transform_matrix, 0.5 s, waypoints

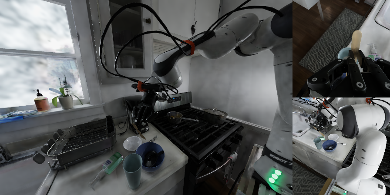R 353 543 286, -30 61 -73, 87 50 6, 16. Camera 48 671 495, 85 -48 -22, -50 -87 -3
matrix: -0.398 0.866 -0.303 0.353 0.619 0.497 0.608 0.543 0.677 0.055 -0.734 0.286; gripper: 0.016

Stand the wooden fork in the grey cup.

matrix: -0.265 0.888 -0.376 0.337 0.476 0.459 0.750 0.590 0.839 0.020 -0.544 0.281; gripper: 0.000
